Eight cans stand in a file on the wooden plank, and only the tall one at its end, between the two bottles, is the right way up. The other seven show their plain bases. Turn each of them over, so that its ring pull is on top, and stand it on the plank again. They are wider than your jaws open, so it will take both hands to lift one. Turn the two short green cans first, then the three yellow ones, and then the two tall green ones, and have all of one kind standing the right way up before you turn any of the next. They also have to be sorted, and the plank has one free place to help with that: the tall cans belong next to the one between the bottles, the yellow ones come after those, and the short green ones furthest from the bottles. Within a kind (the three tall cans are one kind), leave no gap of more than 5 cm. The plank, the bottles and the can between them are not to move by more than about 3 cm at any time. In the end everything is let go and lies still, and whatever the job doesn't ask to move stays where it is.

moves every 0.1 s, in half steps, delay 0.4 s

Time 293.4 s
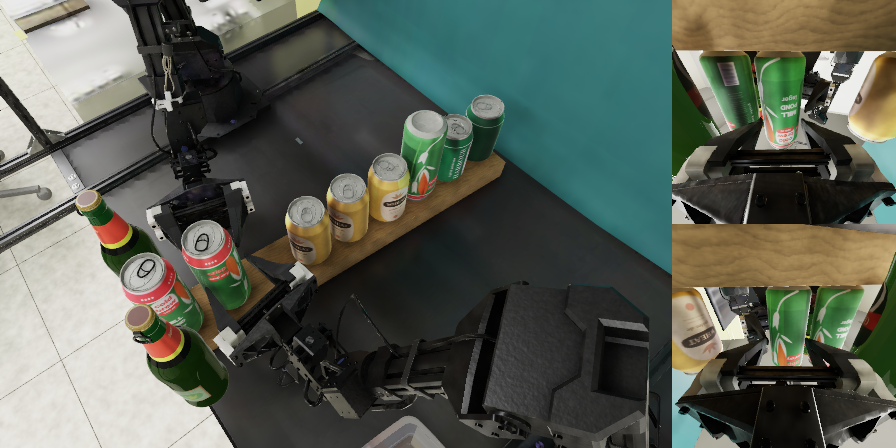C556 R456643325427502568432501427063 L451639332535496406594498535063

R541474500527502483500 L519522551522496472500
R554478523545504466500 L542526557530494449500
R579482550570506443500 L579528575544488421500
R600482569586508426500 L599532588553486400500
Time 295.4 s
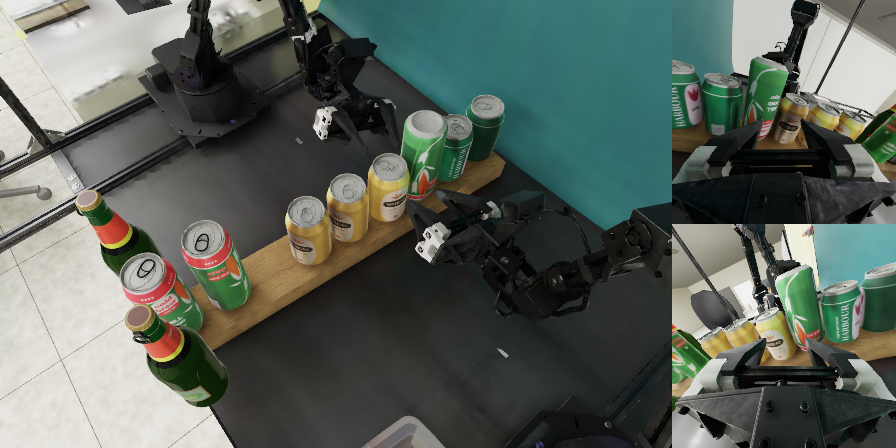C556 R530645361443501582579527554063 L515641384553497415417477449063

R501490506 L497520505504496507500
R502488508 L496520507504494507500
R502488508 L496520507504494507500
R500488506 L496520507504494507500
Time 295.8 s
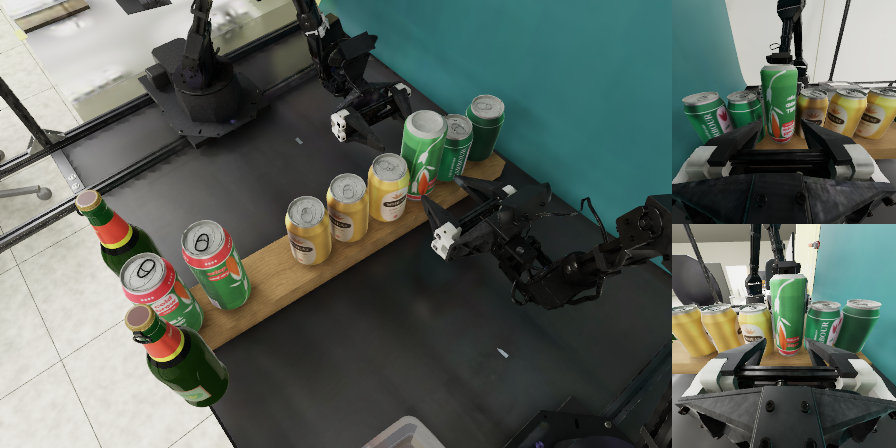C556 R536645365444501583583502556063 L521642388554497416416503446063

R501490504 L493518506502496508500
R501490504 L493514504501498506500
R503494503 L494508501
R500492502 L496504501
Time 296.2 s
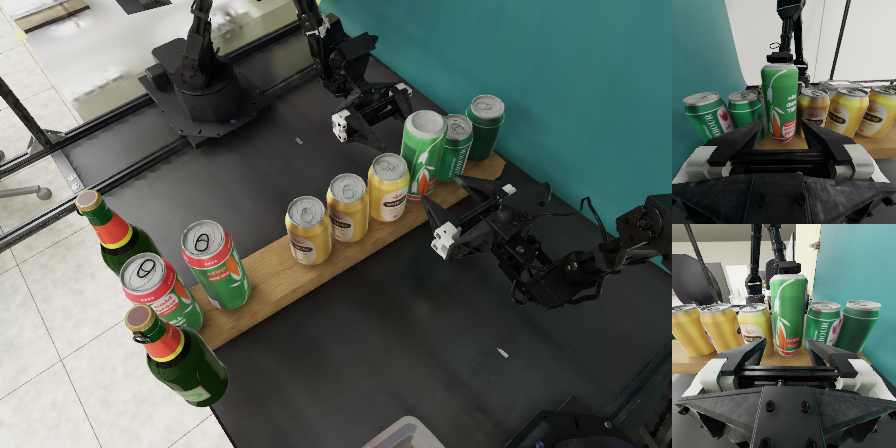C556 R536645365444501583583501556063 L522643388554498416416503446063

R500494502
R500496500
hold
hold
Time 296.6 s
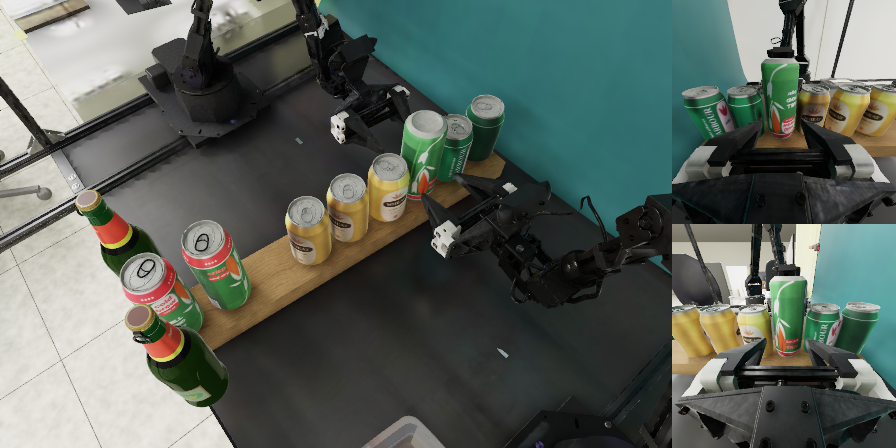C556 R536645366444500583583501556063 L521644388555500417417502445063

hold
hold
R500496500
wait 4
R490502517500494500500 L512500484500494500500
R483502537500490500500 L527500468500490500500
R475508548498492499500 L531500453500492500500
R471516549496496499500 L535496443
R473516538 L530494455
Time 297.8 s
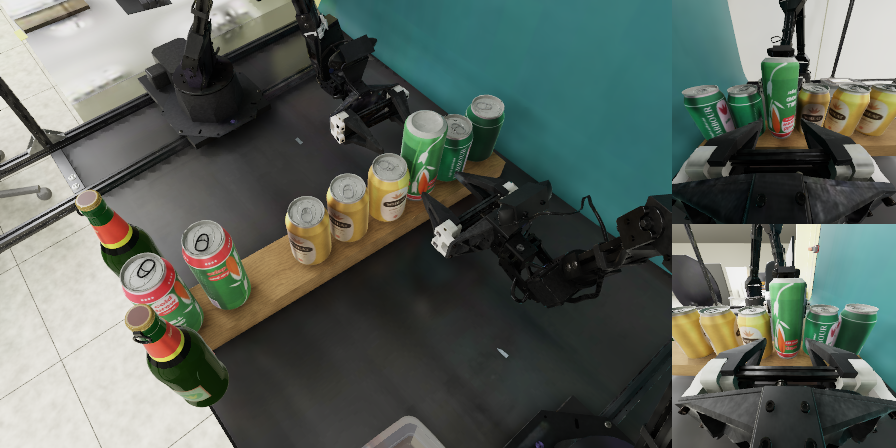C556 R536644366444499583583500556063 L522645389556500417417501444063

R471518524494498501500 L524494467
R485516514494500501500 L515492480
R494516508 L513492488
R499514502496500501487 L508490492499502496486
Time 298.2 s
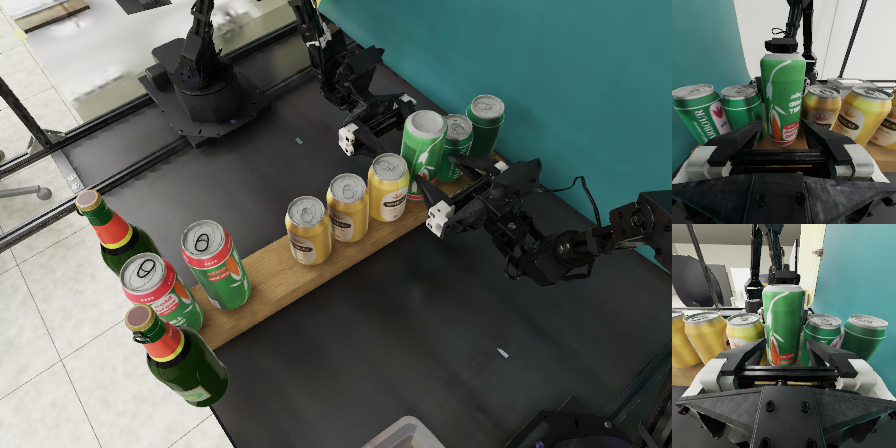C556 R533642374441498581581498559063 L526646383560502420420501440063

R502514500496502501486 L505490495499502496486
R503514497496502501487 L504490499499500496487
R504514493 L502488500
R501492498 L503466495
